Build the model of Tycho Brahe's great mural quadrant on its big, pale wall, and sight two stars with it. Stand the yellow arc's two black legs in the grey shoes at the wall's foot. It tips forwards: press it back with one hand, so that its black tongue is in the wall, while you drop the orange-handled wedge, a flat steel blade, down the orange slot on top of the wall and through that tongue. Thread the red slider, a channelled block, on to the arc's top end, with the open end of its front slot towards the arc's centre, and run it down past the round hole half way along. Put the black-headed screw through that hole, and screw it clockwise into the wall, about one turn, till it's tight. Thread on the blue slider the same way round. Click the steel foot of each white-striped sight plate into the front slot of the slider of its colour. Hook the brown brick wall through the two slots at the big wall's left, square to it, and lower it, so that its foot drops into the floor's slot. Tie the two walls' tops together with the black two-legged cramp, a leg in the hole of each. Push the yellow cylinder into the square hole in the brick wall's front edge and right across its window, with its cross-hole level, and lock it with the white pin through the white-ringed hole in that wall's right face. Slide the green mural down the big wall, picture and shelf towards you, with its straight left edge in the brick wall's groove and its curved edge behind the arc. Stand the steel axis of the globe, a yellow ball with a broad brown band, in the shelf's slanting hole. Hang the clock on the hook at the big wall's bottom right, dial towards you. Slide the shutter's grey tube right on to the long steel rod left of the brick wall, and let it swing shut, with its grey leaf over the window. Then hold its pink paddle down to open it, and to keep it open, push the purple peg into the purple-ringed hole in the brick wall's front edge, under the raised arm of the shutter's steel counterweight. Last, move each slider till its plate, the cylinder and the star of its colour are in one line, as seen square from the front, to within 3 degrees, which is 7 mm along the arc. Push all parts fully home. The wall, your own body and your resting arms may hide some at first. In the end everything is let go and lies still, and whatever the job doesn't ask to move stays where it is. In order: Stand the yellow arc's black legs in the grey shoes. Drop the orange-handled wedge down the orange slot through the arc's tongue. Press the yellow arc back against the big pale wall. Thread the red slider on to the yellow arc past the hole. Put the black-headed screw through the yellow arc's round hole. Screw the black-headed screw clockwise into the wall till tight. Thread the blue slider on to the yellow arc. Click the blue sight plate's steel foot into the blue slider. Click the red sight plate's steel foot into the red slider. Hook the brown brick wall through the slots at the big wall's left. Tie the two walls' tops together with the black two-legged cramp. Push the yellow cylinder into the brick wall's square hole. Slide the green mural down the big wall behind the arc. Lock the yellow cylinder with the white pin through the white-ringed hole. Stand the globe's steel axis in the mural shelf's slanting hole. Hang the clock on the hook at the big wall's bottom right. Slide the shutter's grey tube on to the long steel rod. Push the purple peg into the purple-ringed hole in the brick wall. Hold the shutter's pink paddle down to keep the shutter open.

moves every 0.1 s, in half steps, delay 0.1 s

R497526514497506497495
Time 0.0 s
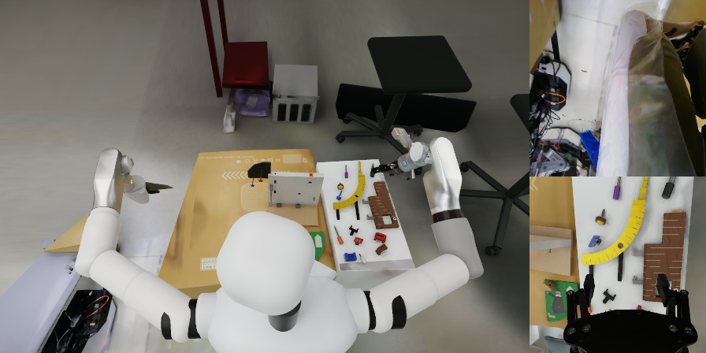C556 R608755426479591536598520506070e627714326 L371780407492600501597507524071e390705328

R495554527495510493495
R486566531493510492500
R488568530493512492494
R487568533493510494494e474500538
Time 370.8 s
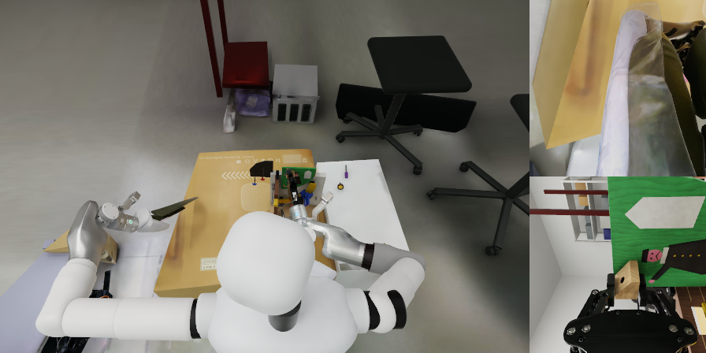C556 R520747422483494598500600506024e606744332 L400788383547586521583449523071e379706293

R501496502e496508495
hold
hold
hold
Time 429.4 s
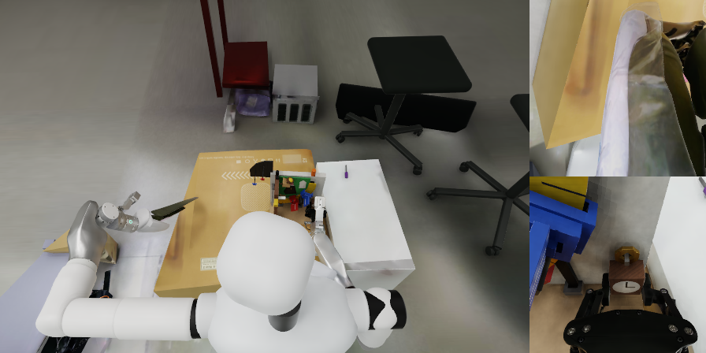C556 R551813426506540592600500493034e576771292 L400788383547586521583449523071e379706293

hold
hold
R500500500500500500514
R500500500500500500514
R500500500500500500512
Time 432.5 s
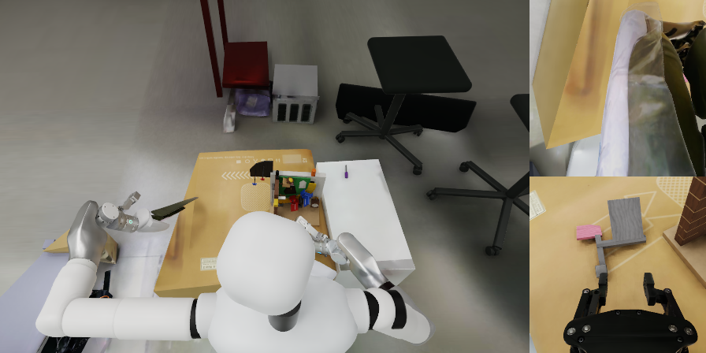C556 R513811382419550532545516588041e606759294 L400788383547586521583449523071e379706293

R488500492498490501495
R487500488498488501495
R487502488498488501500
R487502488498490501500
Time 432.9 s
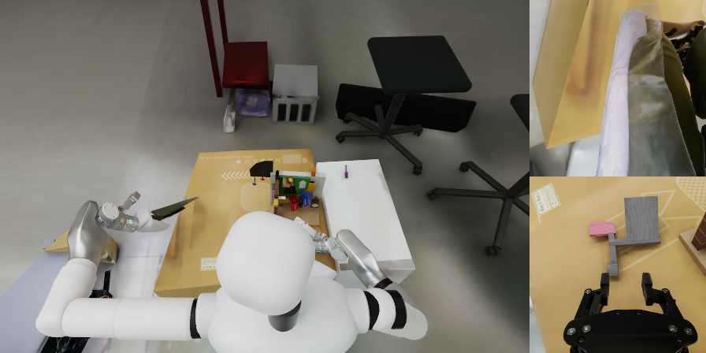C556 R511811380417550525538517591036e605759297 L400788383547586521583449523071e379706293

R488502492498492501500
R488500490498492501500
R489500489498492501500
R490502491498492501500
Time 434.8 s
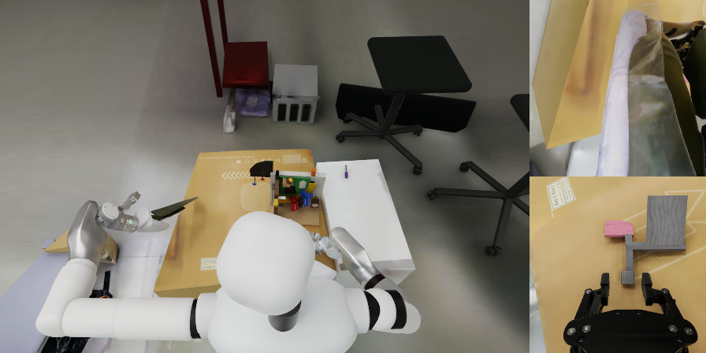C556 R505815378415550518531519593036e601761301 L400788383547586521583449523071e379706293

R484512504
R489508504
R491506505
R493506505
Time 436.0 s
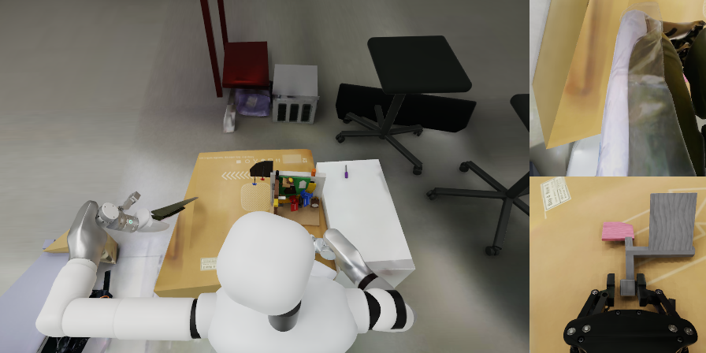C556 R501819379415549518531519593017e598763303 L400788383547586521583449523071e379706293

R499498503502500499484
R499498503500500500484
R499498503500500500484
hold
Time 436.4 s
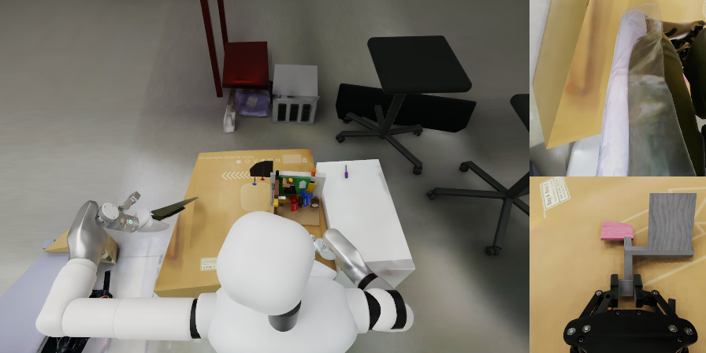C556 R501819379415549518531519593017e598763303 L400788383547586521583449523071e379706293

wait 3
R500468500
R500436500
R510416503505496502490
R520418501510492503490
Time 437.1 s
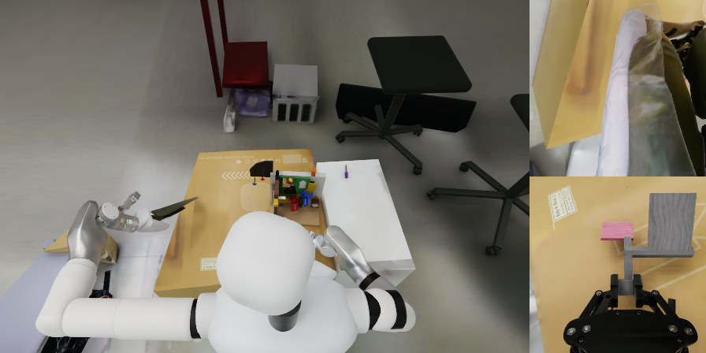C556 R501809379414548517529519594017e601761303 L400788383547586521583449523071e379706293

R533414503517482504490
R542406504522476507490
R547410512524476506490
R543416512524476506490
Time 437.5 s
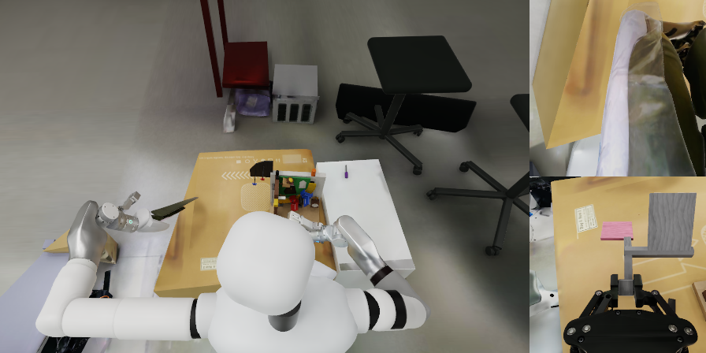C556 R507791378410542508512507599017e607757305 L400788383547586521583449523071e379706293

R529448519514488503490
R515480522
R506496515
R503496514e512482521
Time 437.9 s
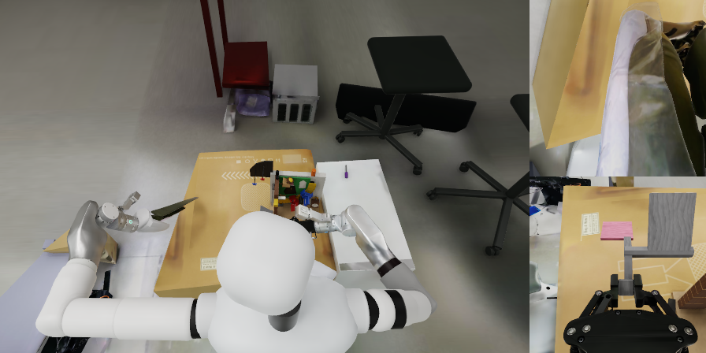C556 R511784382409541506507501600017e610753309 L400788383547586521583449523071e379706293

R500496513501498502490e515478524
R507500512
R506500511
R504500505
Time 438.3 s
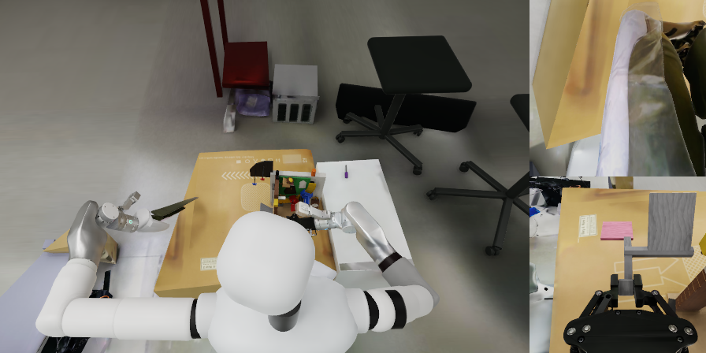C556 R511783384408540505506501600017e612751312 L400788383547586521583449523071e379706293

hold
Re506492504
Re506492504
R503500503
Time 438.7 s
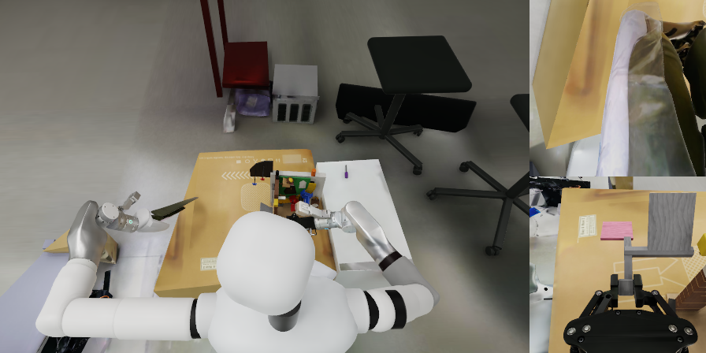C556 R511784384408540505506501600017e612750313 L400788383547586521583449523071e379706293

hold
hold
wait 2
R503500503
R502500506
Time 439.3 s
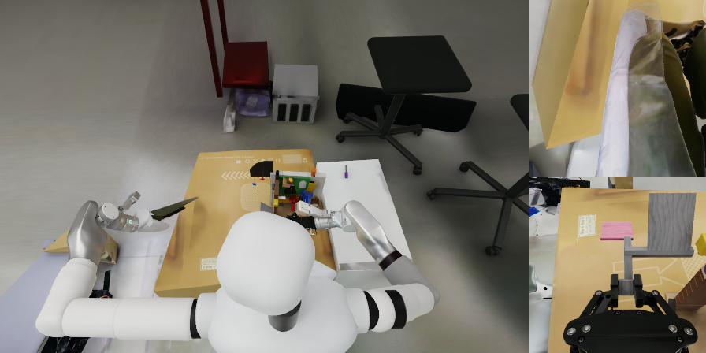C556 R511783384408540505506501600017e612750314 L400788383547586521583449523071e379706293

R502500506
R502500506e509486512
R500500506e510484515
R504502511
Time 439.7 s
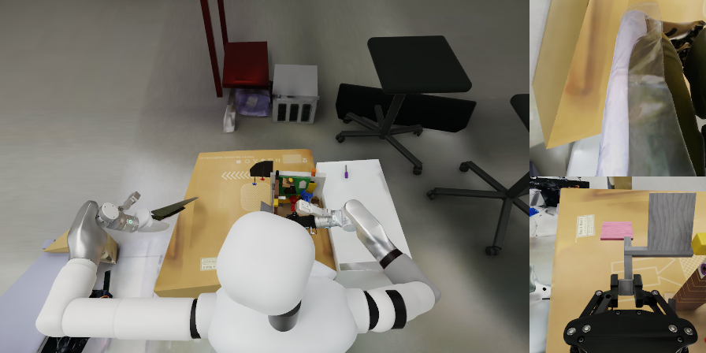C556 R511783386408540505506501600017e613749315 L400788383547586521583449523071e379706293

R502500512
R500498513
R499500509
R500500504e505492507
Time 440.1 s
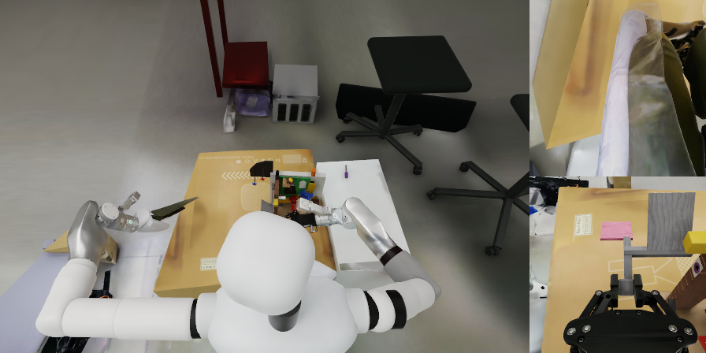C556 R512783388408540505506501600017e613748317 L400788383547586521583449523071e379706293

Re507492506
hold
hold
hold
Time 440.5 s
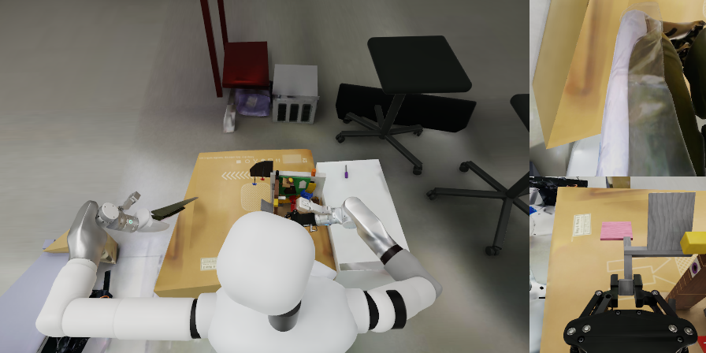C556 R512783388408540505506501600017e613747318 L400788383547586521583449523071e379706293

R500500504
R502500510
R500500513
R501500515
R500500513502502499490e505486513
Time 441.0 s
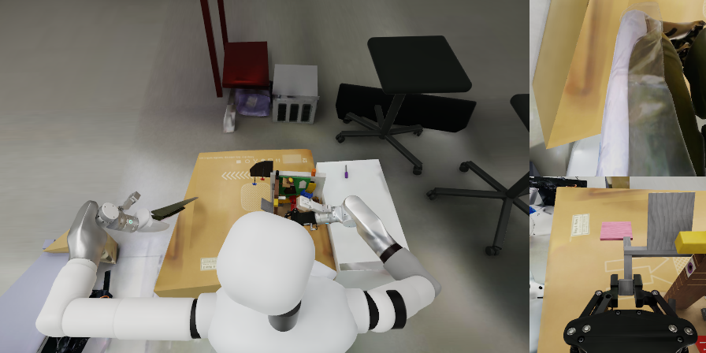C556 R512783390408540505506501600017e613746319 L400788383547586521583449523071e379706293

R500500513e506484515
R502500506
hold
hold
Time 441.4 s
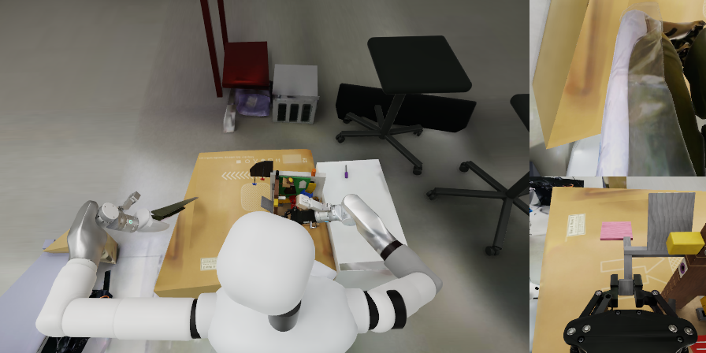C556 R512783391409540506507500600017e613745321 L400788383547586521583449523071e379706293

hold
R502500510
R503500518
R502500523
R501502521
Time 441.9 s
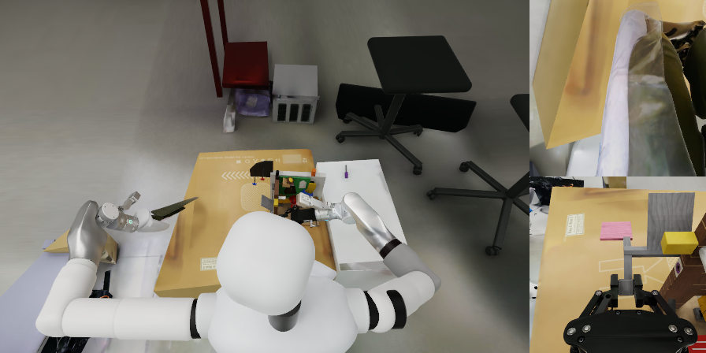C556 R512783393409540506507500600017e613745322 L400788383547586521583449523071e379706293

R501502519e498488518
R500500511e506484515
R501500508
R502500510
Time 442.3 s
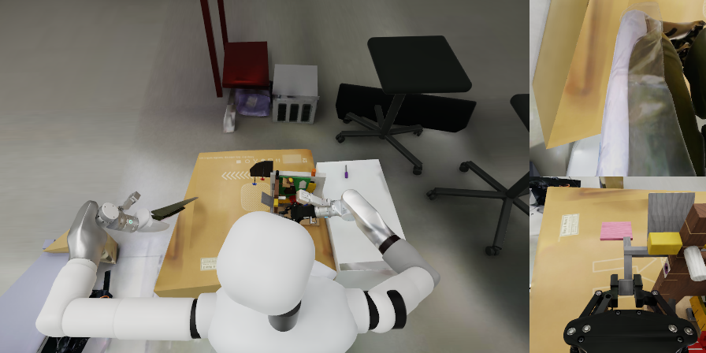C556 R512783396409540506507500600017e612743325 L400788383547586521583449523071e379706293

R500500513
R500500513
R501500508e502490510
Re505490507
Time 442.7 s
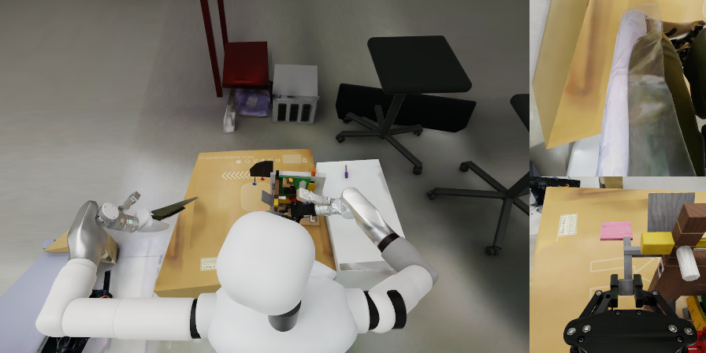C556 R512783398409540506507500600017e612743326 L400788383547586521583449523071e379706293

hold
hold
hold
R500500506
R501500515
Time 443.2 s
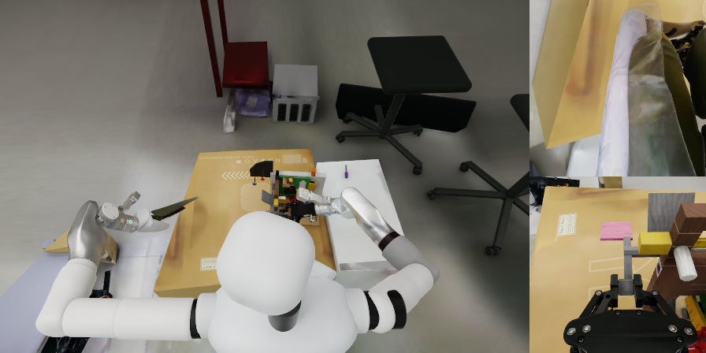C556 R512783398409540506507500600017e611742327 L400788383547586521583449523071e379706293

R501500521
R501500521
R501500519
R500500517e500486517
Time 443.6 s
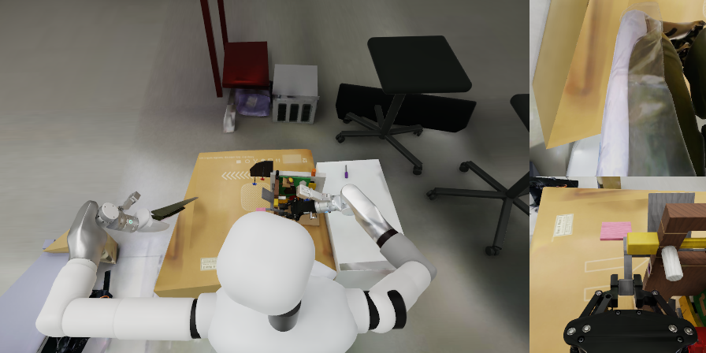C556 R513783402408540506507500600017e610742330 L400788383547586521583449523071e379706293

R500502513e504482516
R502500510
R502500510
R500500513
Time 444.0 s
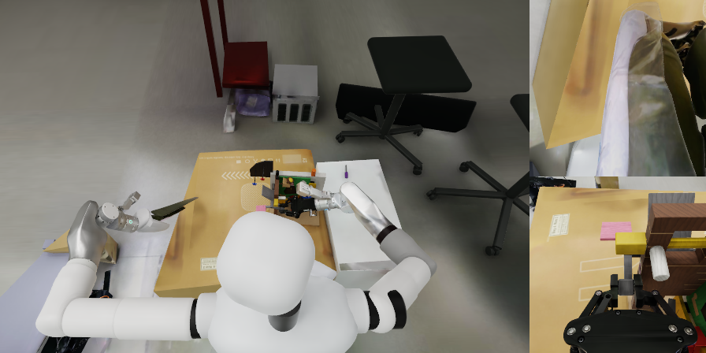C556 R513783404409540506507500600017e610740332 L400788383547586521583449523071e379706293

R500500513
R501500508
Re504490505
Re506490504
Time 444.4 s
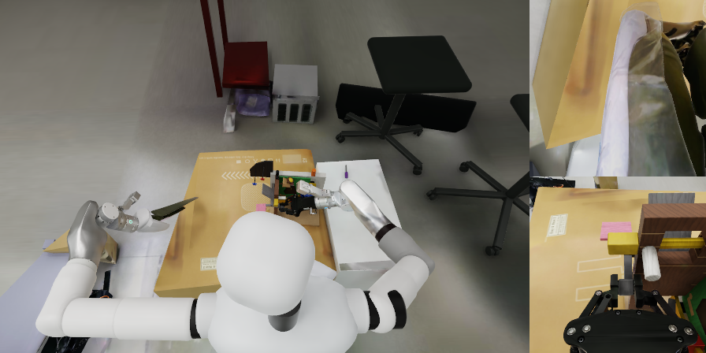C556 R513783405408540506507500600017e609739333 L400788383547586521583449523071e379706293

hold
hold
hold
R500500500500502500514
R500500500500502500514
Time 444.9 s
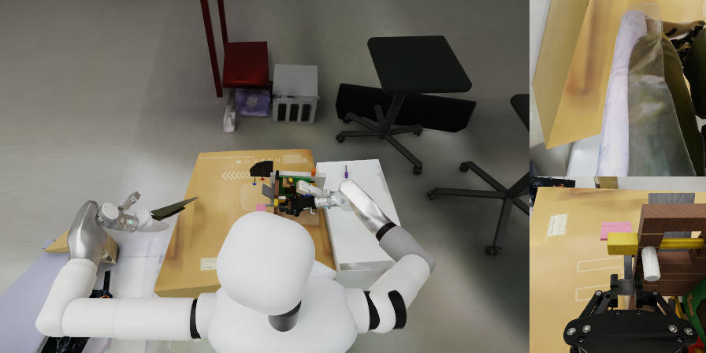C556 R513783405409540506507500600017e609738334 L400788383547586521583449523071e379706293

R500500500500500500511
hold
hold
hold
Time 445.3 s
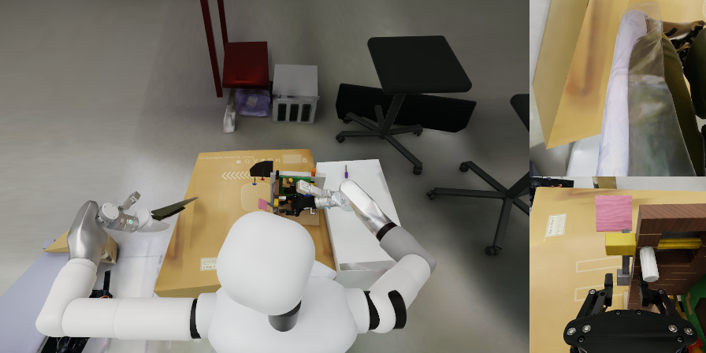C556 R513783406409540507508500600029e610738333 L400788383547586521583449523071e379706293

hold
R526490497
R554478495
R574478509500510500500
R576484514499520498500
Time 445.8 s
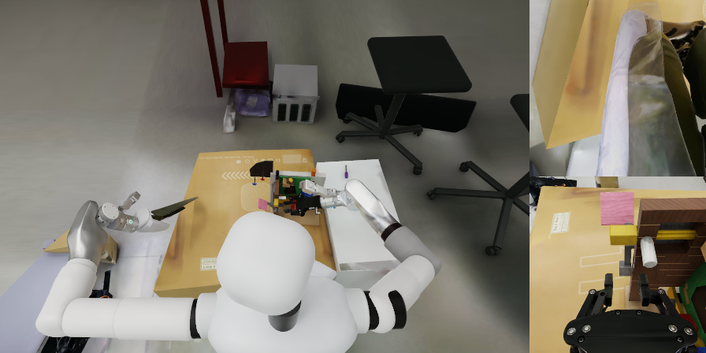C556 R521780406409540508509500600029e614736331 L400788383547586521583449523071e379706293

R547496506499514498500
R548502508499518498500
R558500517497528499500e535474463
R556502513497522497500e533474468
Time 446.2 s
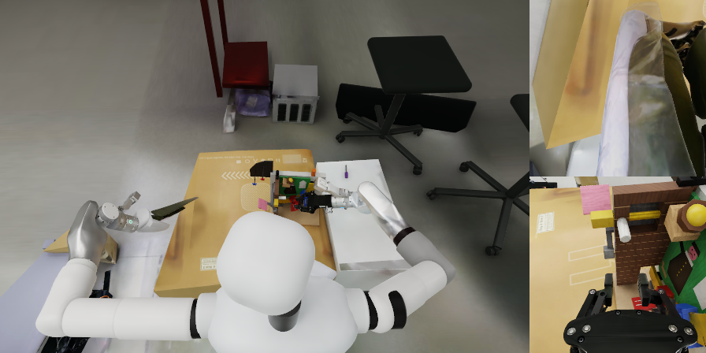C556 R532778410411540523526500597029e620732324 L400788383547586521583449523071e379706293

R557506509497522497500
R563504515497530499500
R555506511497524497500
R554502512497522497500
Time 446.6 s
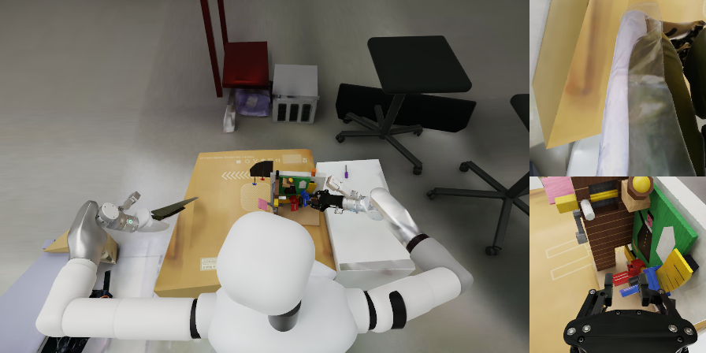C556 R543779413417542537542501591029e626727318 L400788383547586521583449523071e379706293

R562500517497528499500
R554504512497522499500
R552506513497524497500
R560506524497532499500
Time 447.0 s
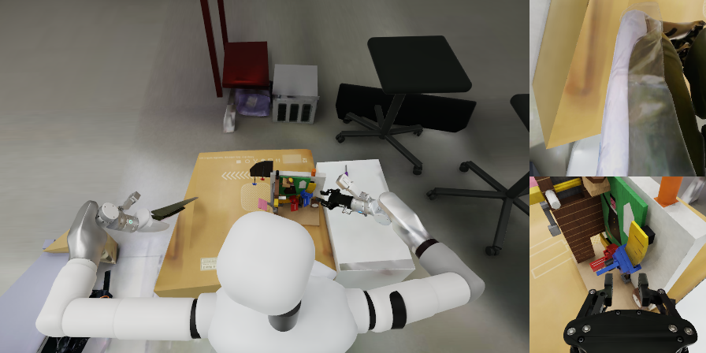C556 R554779417426543551558502582029e629724313 L400788383547586521583449523071e379706293

R544506514499520498500e507496478
R540510515497522499500
R551514528497532499500
R558520534497536497500
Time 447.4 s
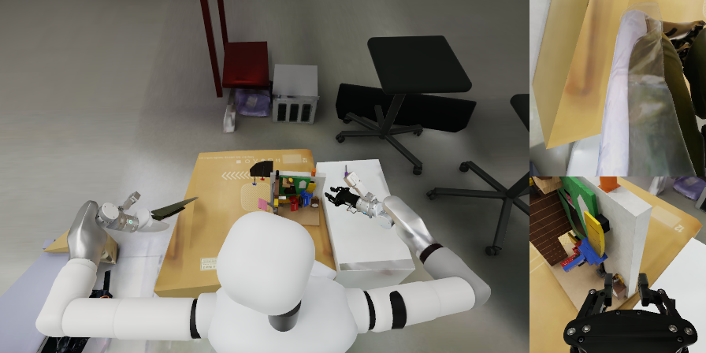C556 R565781423439544565574502568029e630724310 L400788383547586521583449523071e379706293

R555522537497536497500
R545526541496536500500
R538532544496538500500
R518522525498522501500
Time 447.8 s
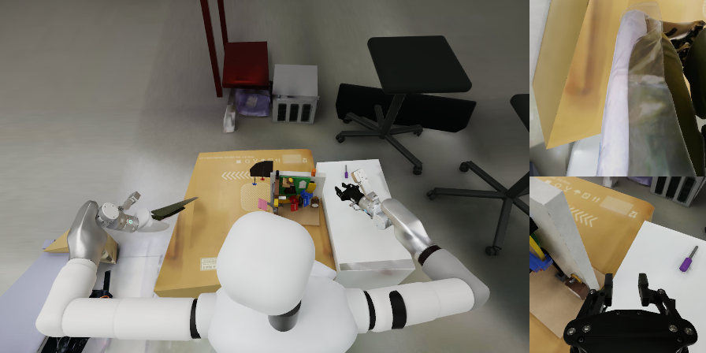C556 R577785432461547579590501544029e629726310 L400788383547586521583449523071e379706293

R512522527498520501500
R529532544497532499500
R512524532498520501500e475540514
R508522533499520503500e470542518
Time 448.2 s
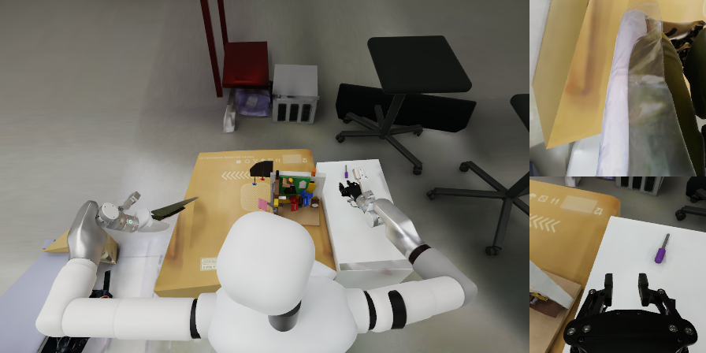C556 R580790439474548584596501529029e625732314 L400788383547586521583449523071e379706293

R526534546498532501500
R508528533498520501500
R504522533498518501500
R518526536497524499500
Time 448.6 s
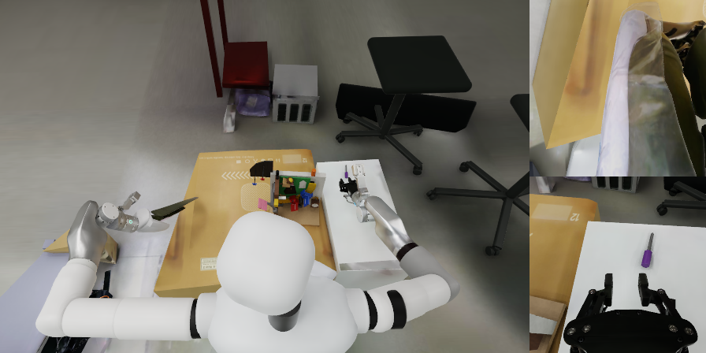C556 R586795446490549587599501511029e619739318 L400788383547586521583449523071e379706293

R506526534498522501500
R499516520500512500500
R499514515500508500505
R507514519498512501505
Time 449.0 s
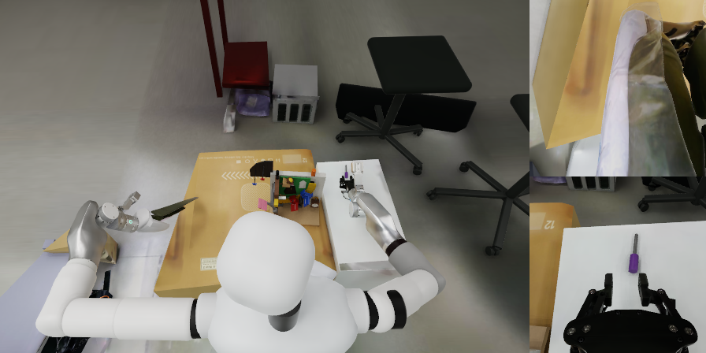C556 R588799451501549587600500499030e614743323 L400788383547586521583449523071e379706293

R505512519498512501500
R501510515500508500500
R502510510499506498500
R502508510499506498500
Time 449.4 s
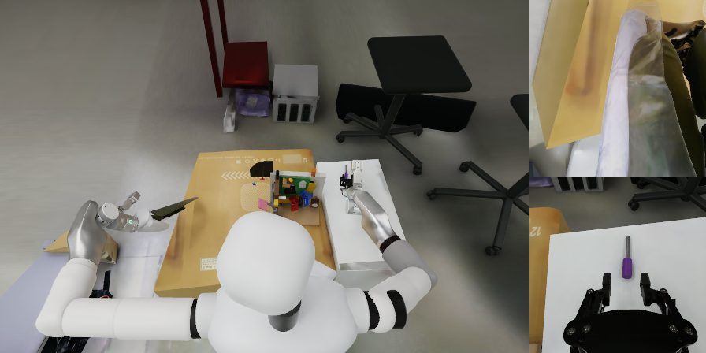C556 R590802454507550586600500492033e610745326 L400788383547586521583449523071e379706293

R500506511500506500500
R501508508498506501500
R501508508498506501500
R500504506
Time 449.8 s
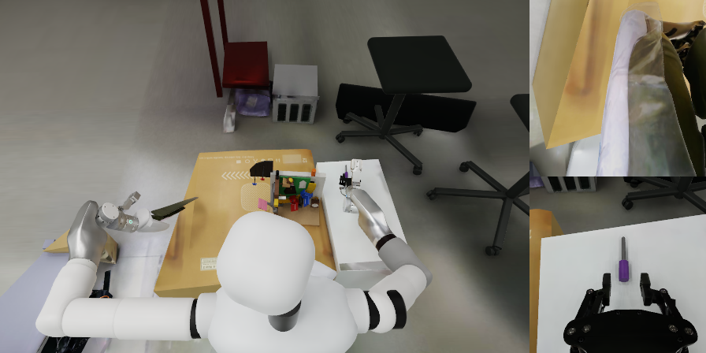C556 R591803456511550586599500487033e608746327 L400788383547586521583449523071e379706293

R497502503
hold
hold
hold
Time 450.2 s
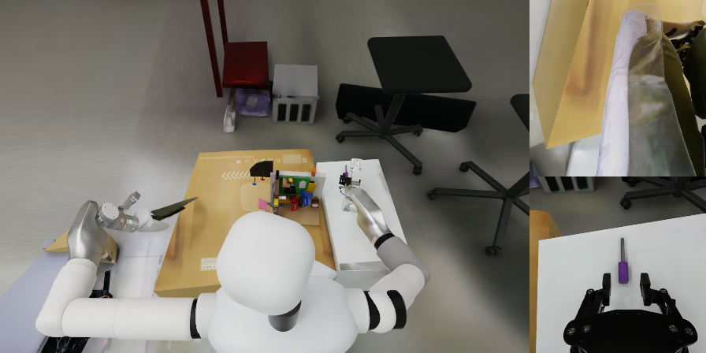C556 R590803457511551586599500487033e606746329 L400788383547586521583449523071e379706293

hold
R500514511
R501524521
R500522517
R499516515
R500514513
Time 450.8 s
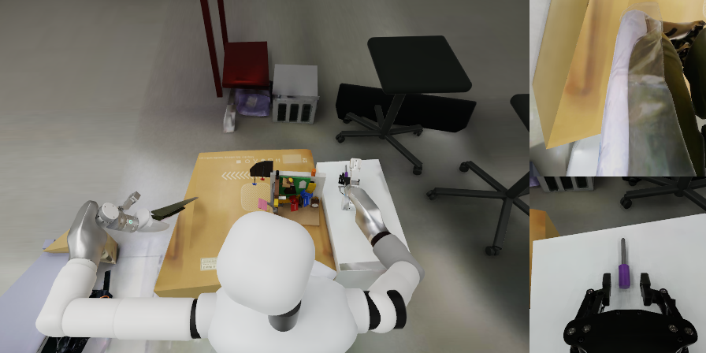C556 R591807460511551586599500487033e603747331 L400788383547586521583449523071e379706293

R500512511
R499510509
R501508508
R500508506
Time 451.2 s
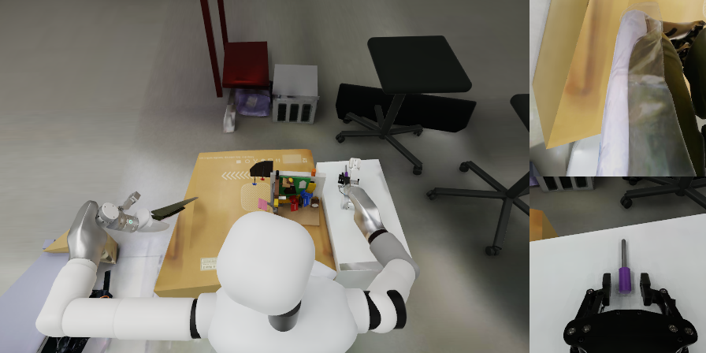C556 R591809462511551585599500487033e600747333 L400788383547586521583449523071e379706293

R498508507
R499508509
R498506507
R499504503
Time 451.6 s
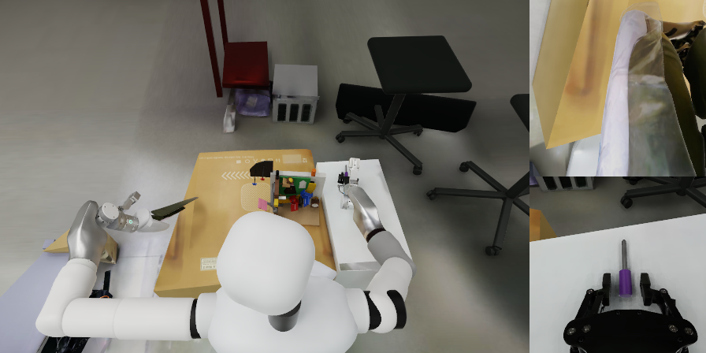C556 R591811464512551585599500486033e599748334 L400788383547586521583449523071e379706293

hold
R500500500502500499467
R500500500502500499467
R499502498500500500478
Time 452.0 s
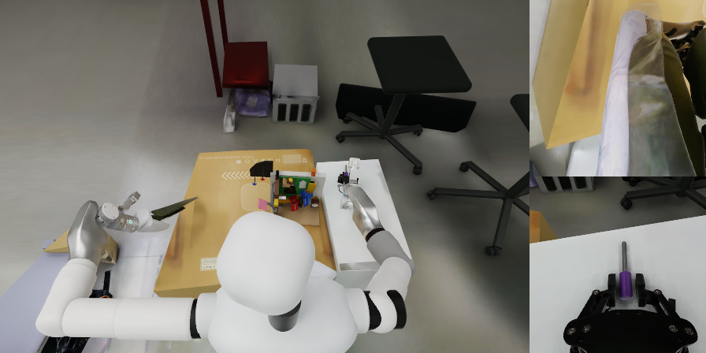C556 R591810464512550586599500487013e598748335 L400788383547586521583449523071e379706293

R499504498498500501488
R499504498498500501488
R499504498500500500488
R499504498
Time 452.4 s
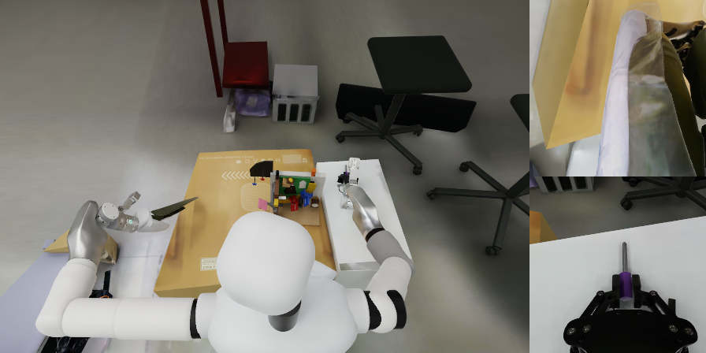C556 R591810464512550586599500487013e598748335 L400788383547586521583449523071e379706293

R499504498
R501504497
R501504497
R501504497
R501504497
R501504497
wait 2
L518492504502502499500e500498500
L563470515507512495500e500496504
L613444522512522493500e501496508
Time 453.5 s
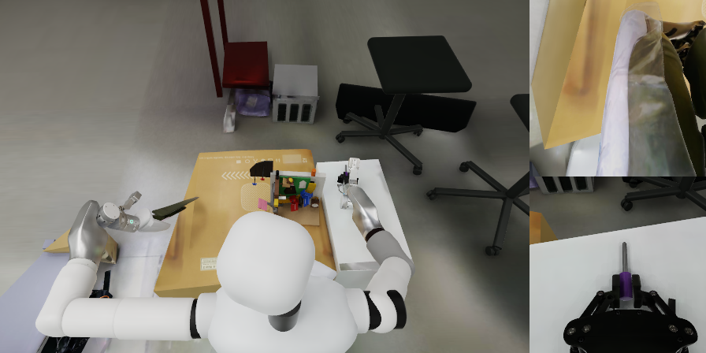C556 R591810464512549586599500487013e598748335 L405787384548585520583448520071e379706294

L638426521516528492500e500494511
L633430512516528492500e500494511
L591450504511518496500e501494508
L539474502506508500500e499496503
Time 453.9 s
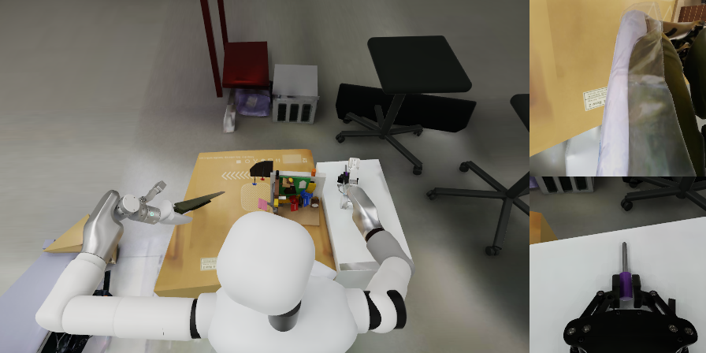C556 R591810464511549586599500487013e598748335 L428774386556581519582443502071e379705295

L510492503
hold
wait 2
L510500498e500502504
L533496498495504504500e502504516
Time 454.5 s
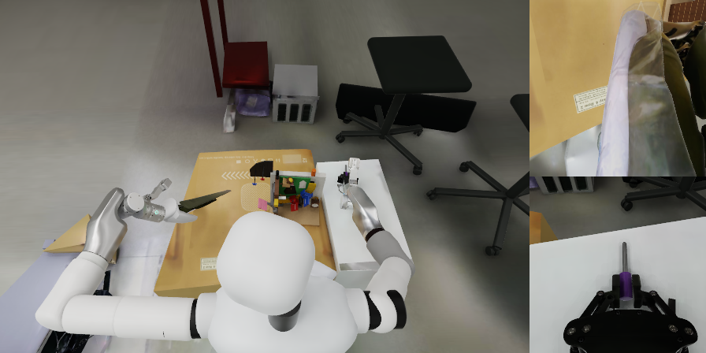C556 R591810464511549586599500487013e598748335 L430774386555581520583444501071e379705297

L564490495493510509500e504508535
L592478494495516515500e508506550
L603466489497518520500e512498560
L597460485501518525500e514488565
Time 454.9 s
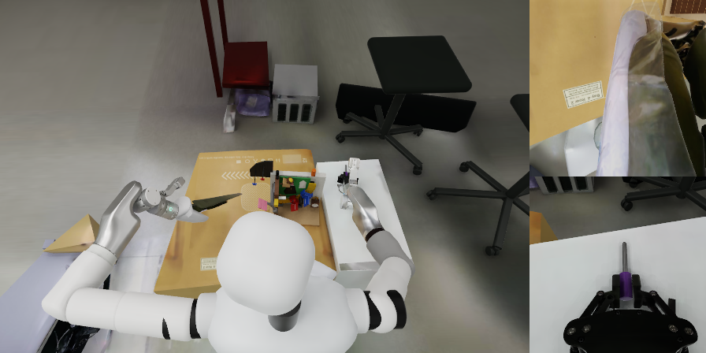C556 R591810464511549586599500487013e598748335 L443772384547588511588453500071e380705304

L584456484504518528500e516480565
L565458484506516528500e517474558
L544464488507512523500e515472546
L527476492506508515500e511480528
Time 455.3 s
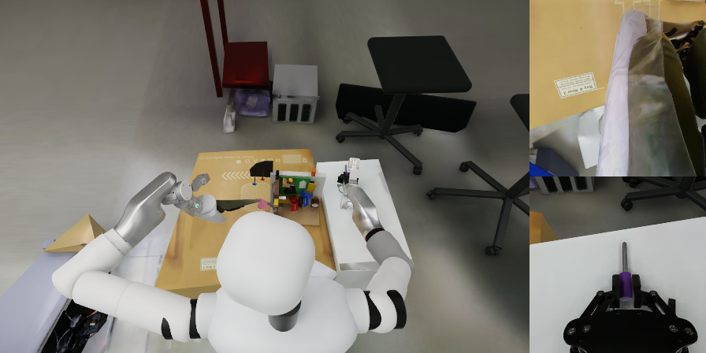C556 R591810464511549586599500487013e598748335 L455765381530595510595471492071e382702313

L514488497505504507500e504490511
L506496498
hold
hold
